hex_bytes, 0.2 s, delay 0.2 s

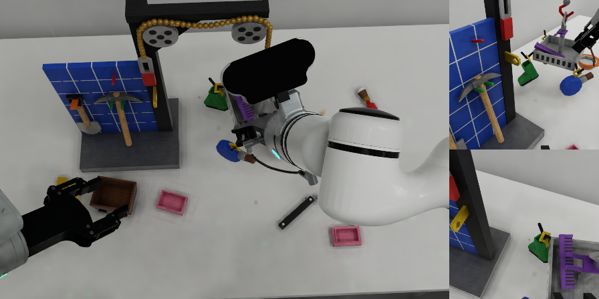R 44 646 319, -19 84 51, 93 -1 38, 23. L -163 652 206, 59 59 56, 69 -1 -72, 49. Camera 794, 0 92 40, 100 0 0

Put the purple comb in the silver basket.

7FC80580480580F7FAA2180080080080080080035D
